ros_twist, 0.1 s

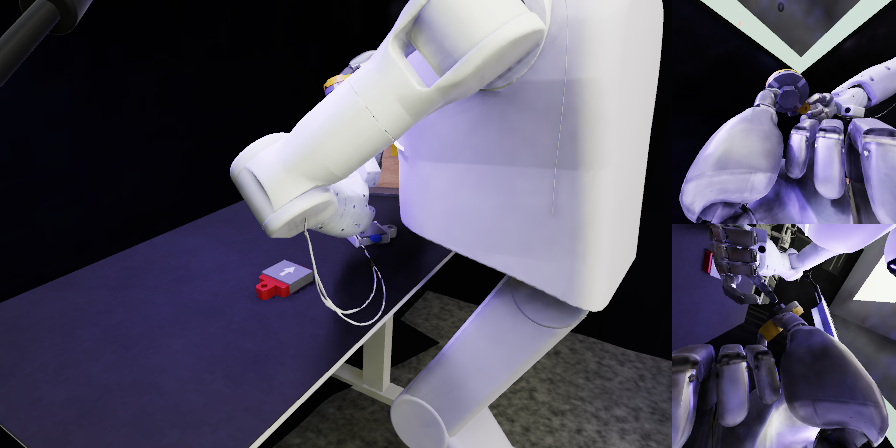R 412 -138 325, -41 83 -37, -88 -26 38, 26, tips -44 -81 197, -42 -114 197, -21 -78 100, -1 -80 94, 19 -82 88. L 371 -71 289, 19 -26 94, 19 -93 -30, 58, tips -38 70 202, -37 138 202, -12 79 104, 7 80 96, 27 83 87. Camera -261 777 498, 57 -72 -40, -78 -62 0

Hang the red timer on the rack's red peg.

right_twist: {linear: {x: 0.000, y: 0.000, z: 0.000}, angular: {x: 0.00, y: 0.00, z: 0.00}}
right_gripper: {position: 0.016}
right_thumb: {thumb_x: 0.000, thumb_y: 0.000, thumb_z: 0.000}
right_index: {index_x: 0.000, index_y: 0.000, index_z: 0.000}
right_middle: {middle_x: 0.000, middle_y: 0.000, middle_z: 0.000}
right_ring: {ring_x: 0.000, ring_y: 0.000, ring_z: 0.000}
right_little: {little_x: 0.000, little_y: 0.000, little_z: 0.000}
left_twist: {linear: {x: -0.026, y: 0.026, z: -0.091}, angular: {x: 0.00, y: 0.00, z: 0.00}}
left_gripper: {position: 0.060}
left_thumb: {thumb_x: 0.000, thumb_y: 0.000, thumb_z: 0.000}
left_index: {index_x: 0.000, index_y: 0.000, index_z: 0.000}
left_middle: {middle_x: 0.000, middle_y: 0.000, middle_z: 0.000}
left_ring: {ring_x: 0.000, ring_y: 0.000, ring_z: 0.000}
left_little: {little_x: 0.000, little_y: 0.000, little_z: 0.000}
